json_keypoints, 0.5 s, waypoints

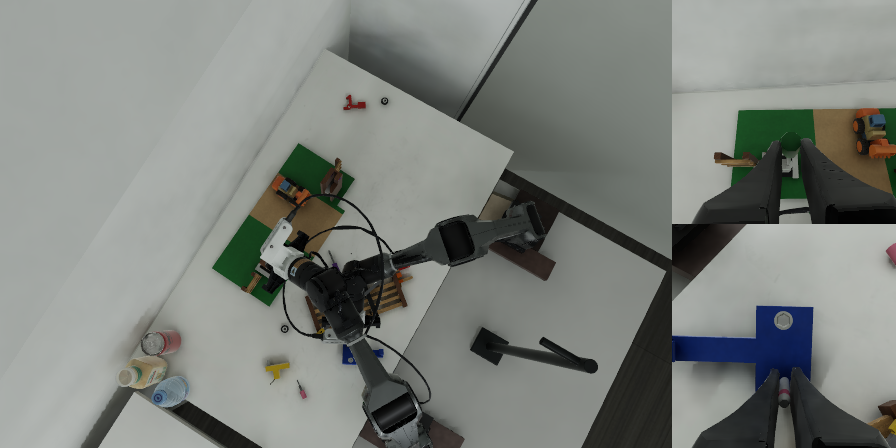R 227 164 26, -32 60 -73, 88 47 0, 7. L 486 86 249, 70 -3 -71, -5 -100 0, 12. Camera 291 131 1440, 8 -14 -99, -86 -50 0
{"right": {"points": [265.7, 92.5, 113.6, 215.2, 158.2, 25.8, 238.7, 170.7, 25.7]}, "left": {"points": [402.1, 89.7, 334.5, 485.4, 69.6, 249.0, 487.0, 101.6, 249.0]}}

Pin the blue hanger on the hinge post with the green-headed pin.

{"right": {"points": [268.3, 92.0, 178.7, 238.1, 169.8, 91.9, 256.3, 177.6, 94.9]}, "left": {"points": [402.1, 89.5, 334.4, 485.7, 75.4, 248.9, 486.7, 95.4, 248.9]}}
